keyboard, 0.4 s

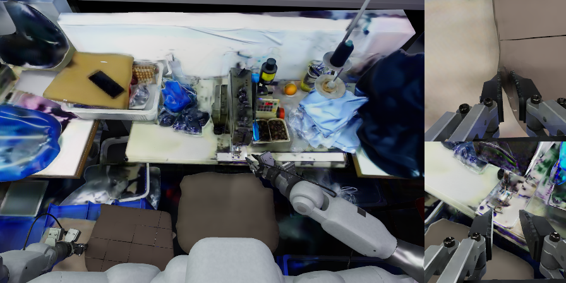R 161 888 402, -41 59 69, 86 0 51, 30. L -540 1153 95, 3 98 18, 99 -1 -13, 10. Camera 1089, 1 88 47, 100 -1 0

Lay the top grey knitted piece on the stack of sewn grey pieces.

L> a37 f1 s19 q3 x10
